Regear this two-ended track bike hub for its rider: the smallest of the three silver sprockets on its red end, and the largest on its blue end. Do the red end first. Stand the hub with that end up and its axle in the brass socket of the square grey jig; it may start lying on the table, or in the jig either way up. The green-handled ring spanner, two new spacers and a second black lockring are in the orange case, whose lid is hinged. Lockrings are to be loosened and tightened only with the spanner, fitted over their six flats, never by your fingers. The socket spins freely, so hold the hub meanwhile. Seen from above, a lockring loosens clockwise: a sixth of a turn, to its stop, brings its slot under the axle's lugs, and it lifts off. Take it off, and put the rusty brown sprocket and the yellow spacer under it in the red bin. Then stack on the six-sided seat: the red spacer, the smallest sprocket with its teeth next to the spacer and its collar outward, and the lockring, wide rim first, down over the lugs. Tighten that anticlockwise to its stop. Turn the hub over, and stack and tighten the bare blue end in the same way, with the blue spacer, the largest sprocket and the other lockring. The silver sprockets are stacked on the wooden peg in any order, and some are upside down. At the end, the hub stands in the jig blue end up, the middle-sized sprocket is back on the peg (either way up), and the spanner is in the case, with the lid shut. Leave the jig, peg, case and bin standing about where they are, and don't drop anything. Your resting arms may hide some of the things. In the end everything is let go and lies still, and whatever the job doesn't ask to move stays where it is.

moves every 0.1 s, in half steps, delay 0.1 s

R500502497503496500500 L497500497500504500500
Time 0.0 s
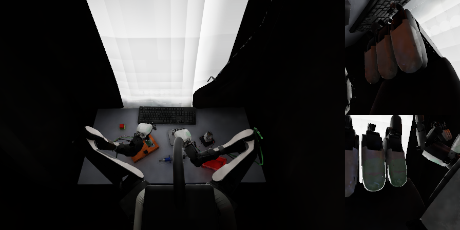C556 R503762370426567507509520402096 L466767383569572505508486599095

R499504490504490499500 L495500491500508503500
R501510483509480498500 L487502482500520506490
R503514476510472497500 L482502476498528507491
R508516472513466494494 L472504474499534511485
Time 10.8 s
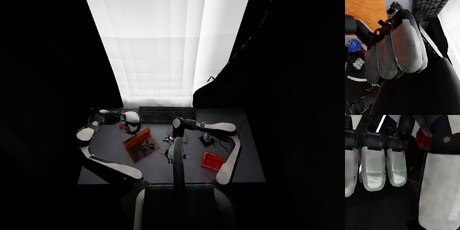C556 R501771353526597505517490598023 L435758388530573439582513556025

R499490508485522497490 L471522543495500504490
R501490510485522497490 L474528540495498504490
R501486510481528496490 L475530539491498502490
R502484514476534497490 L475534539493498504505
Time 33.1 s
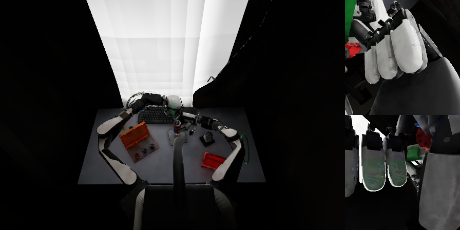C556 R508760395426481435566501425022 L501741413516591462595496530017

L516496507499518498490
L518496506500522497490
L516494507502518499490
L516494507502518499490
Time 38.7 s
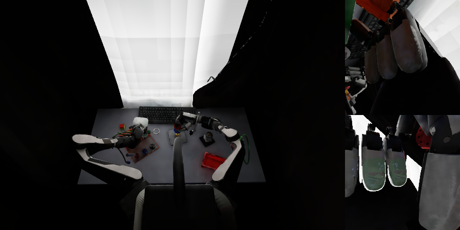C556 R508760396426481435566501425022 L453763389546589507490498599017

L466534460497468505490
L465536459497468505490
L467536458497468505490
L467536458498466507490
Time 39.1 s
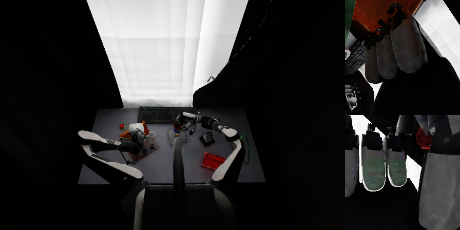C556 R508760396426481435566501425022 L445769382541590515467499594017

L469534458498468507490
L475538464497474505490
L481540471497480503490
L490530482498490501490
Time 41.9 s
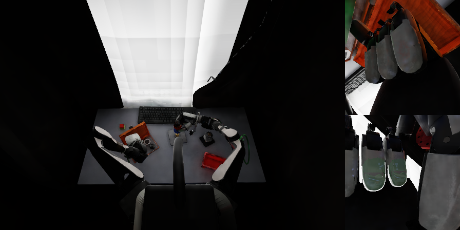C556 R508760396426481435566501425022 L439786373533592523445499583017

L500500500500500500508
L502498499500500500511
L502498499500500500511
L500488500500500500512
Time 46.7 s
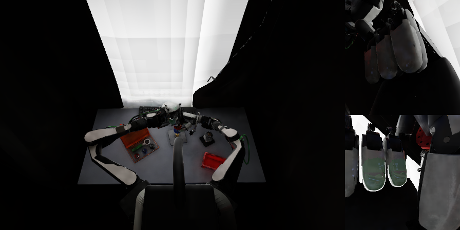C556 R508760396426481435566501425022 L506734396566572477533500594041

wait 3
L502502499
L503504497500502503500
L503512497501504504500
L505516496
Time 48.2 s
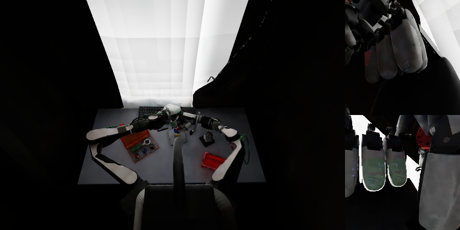C556 R508760396426481435566501425022 L507740395563573475536501593041

L498504501500500500473
L498502501500500500481
L498502501500500500493
L498502501500500500493
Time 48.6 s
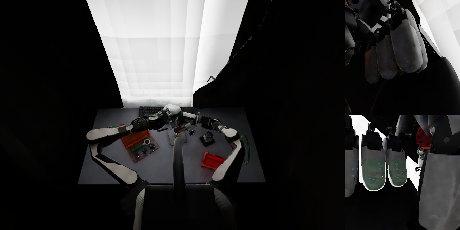C556 R508760396426481435566501425022 L508740395563574475537500593028

L497502500500500500493
hold
hold
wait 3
L500500500498504501490
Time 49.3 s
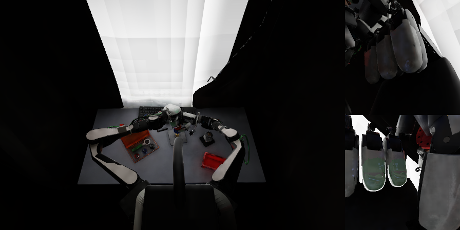C556 R508760396426481435566501425022 L508740395563574475537500593028

L500496500498506501490
L500492500499506498490
L498476501
L500460503
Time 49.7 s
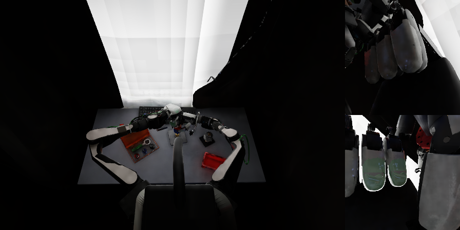C556 R508760395426481435566501425022 L507740395561574472540501592028

L501440502
L502432499
L492444478502508496490
L484460459500514494490
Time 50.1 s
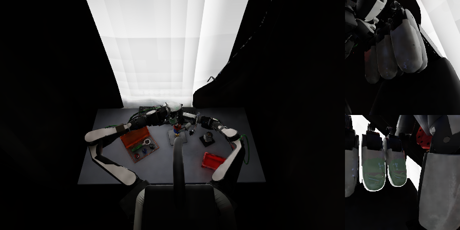C556 R508760395426481435566501425022 L507731394560574471542501591028

L473494447498518494490
L468520446499520496490
L468530453497518497490
L471542462497516497490
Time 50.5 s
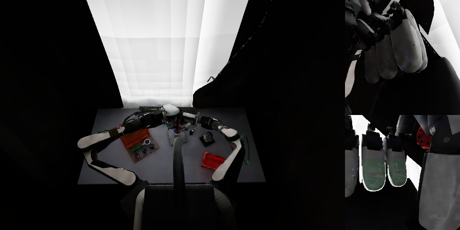C556 R508760395426481435566501425022 L503732384557573463553501585028

L474552469497516497490
L474556472499516498490
L476558475500514500490
L479560476502514499490
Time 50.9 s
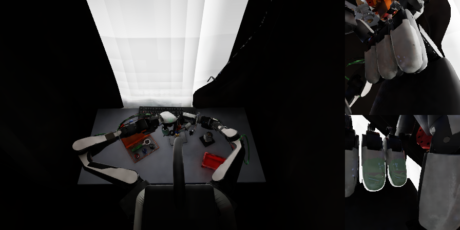C556 R508760395426481435566501425022 L498742378553572455563502578028

L480558480501514502490
L480560480501512502490
L482562479503512500490
L485560476502510499490
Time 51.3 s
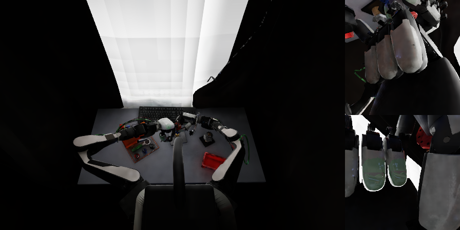C556 R508760395426481435566501425022 L494754373547574452570502571028

L490558469497506497490
L490562469503510497490
L491560468502510499490
L491562468502508499490
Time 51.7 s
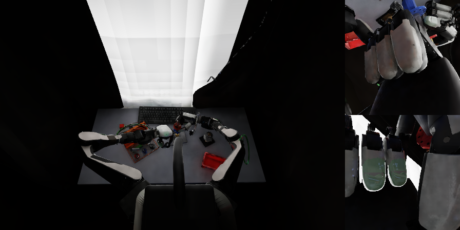C556 R508760395426481435566501425022 L490766367544574449575502567028

L492560472503506497490
L494556474503506497490
L498534486
L502528493
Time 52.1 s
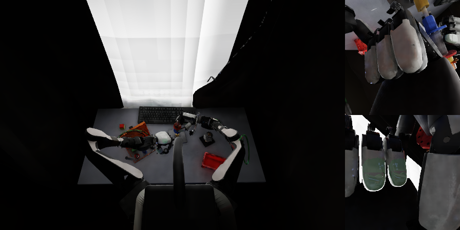C556 R508760395426481435566501425022 L488777362541575448577501563028

L504526499
L502528499
L503524497502502499490
L504514502
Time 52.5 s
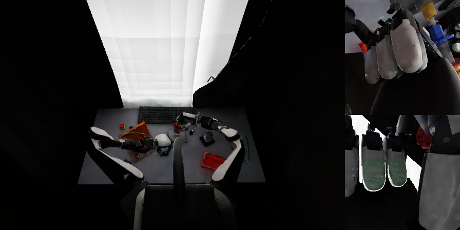C556 R508760395426481435566501425022 L488782360541575448578501563028

L504510505
L504510505
L504514505
L504514505
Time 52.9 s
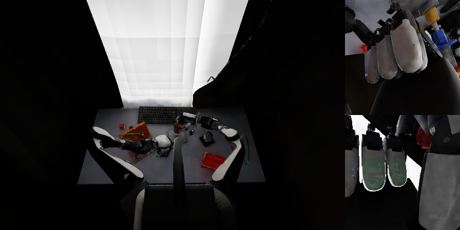C556 R508760395426481435566501425022 L488785360541575448578500563028

L505512506
L505508506
L505504506
L502500506
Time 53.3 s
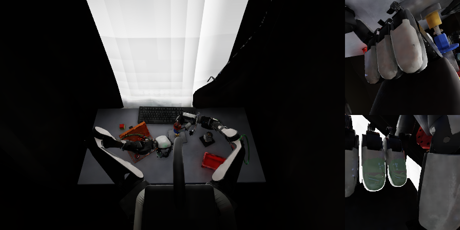C556 R508760395426481435566501425022 L488787360542575448578500562028

L502500506
L501500504
L501500504
L501500504
hold
L500500503501500502507
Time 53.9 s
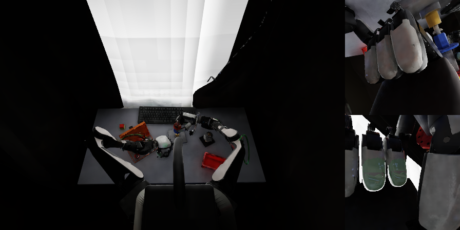C556 R508760395426481435566501425022 L488787360542575449578499562028

hold
L500500500500500500514
L500498500500500500508
L500498500500500500512
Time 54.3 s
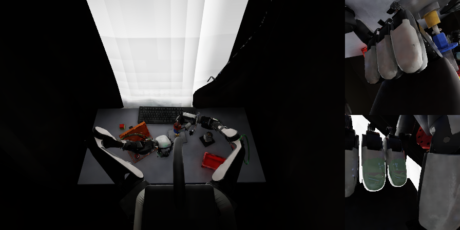C556 R508760395426481435566501425021 L488787361542575449578499563028

L500498500500500500512
L502486499500500500513
L502474499499500498510
L504452505500500500508
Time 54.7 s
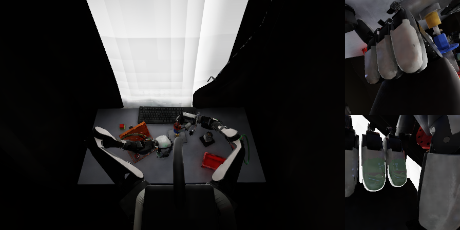C556 R508760395426481435566501425021 L488787360541575448578500562036

L505438512503500500506
L514418525504498499506
L521408534504496499505
L528400545506494500506
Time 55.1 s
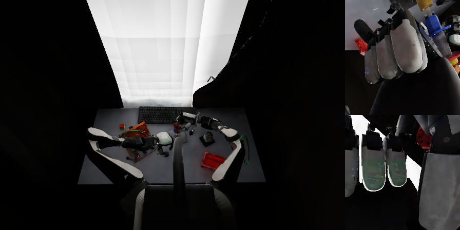C556 R508760395426481435566501425021 L490775363541575449578500563038

L533396548506494500506
L534396547506494500506
L534398547508494501505
L536400546510492502506
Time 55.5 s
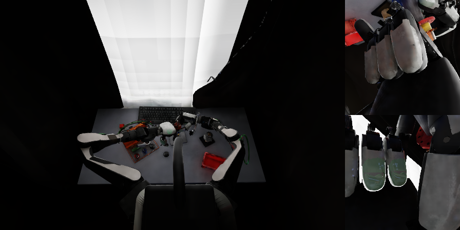C556 R508760395426481435566501425021 L496756371543577452575499566040

L540400544508490501506
L540408550511490504506
L545412551511490504506
L539424561508488506506
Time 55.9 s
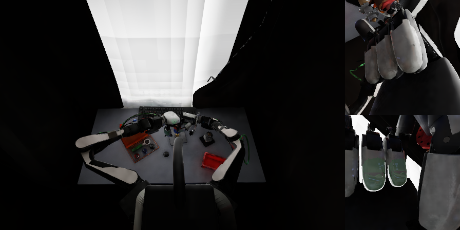C556 R508760395426481435566501425021 L503739380545579459570498571042

L528436573509484508505
L514470566505484506505
L506496553505488506500
L502508530501492504500
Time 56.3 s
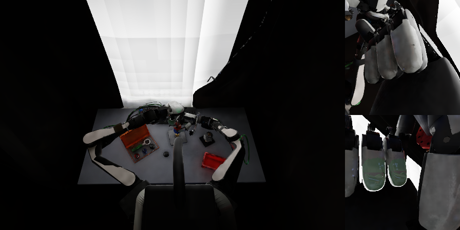C556 R508760395426481435566501425021 L507730392545583467563497578043

L500518513
L503526503
L501530502
L501524502
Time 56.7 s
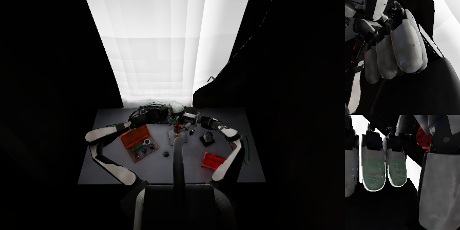C556 R508760395426481435566501425021 L506733395545584468560498580043

L503518500
L502512499
L502512499
L503514500
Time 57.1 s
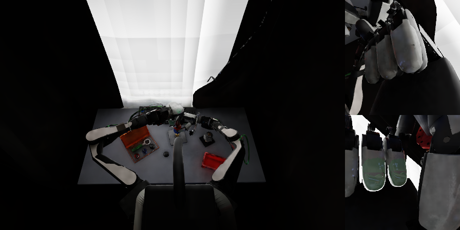C556 R508760395426481435566501425021 L506737395544584468560498580043

L502516499
L502510499
hold
hold
